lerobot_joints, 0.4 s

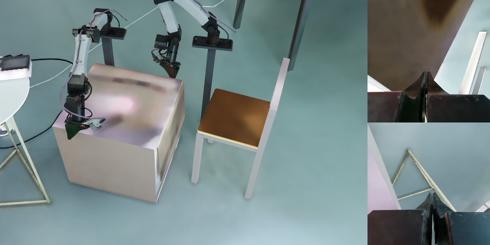R joints 3 169 135 -27 0 -80, 629 -291 466, 48 2 -87, 87 -14 48, 0. L joints -86 139 29 29 -26 38, 109 91 419, 45 -12 -89, -75 49 -44, 0. Camera 1708 303 1802, -68 -6 -73, -12 99 4
{"right_j1.pos": 2.8, "right_j2.pos": 168.5, "right_j3.pos": 134.9, "right_j4.pos": -27.4, "right_j5.pos": 0.3, "right_j6.pos": -79.6, "right_grip.pos": 0, "left_j1.pos": -85.9, "left_j2.pos": 139.1, "left_j3.pos": 29.3, "left_j4.pos": 29.2, "left_j5.pos": -25.9, "left_j6.pos": 37.6, "left_grip.pos": 0}

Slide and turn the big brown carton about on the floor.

{"right_j1.pos": 3.1, "right_j2.pos": 168.5, "right_j3.pos": 135.4, "right_j4.pos": -26.7, "right_j5.pos": 1.4, "right_j6.pos": -79.3, "right_grip.pos": 0, "left_j1.pos": -86.0, "left_j2.pos": 138.9, "left_j3.pos": 28.9, "left_j4.pos": 28.1, "left_j5.pos": -28.0, "left_j6.pos": 38.6, "left_grip.pos": 0}
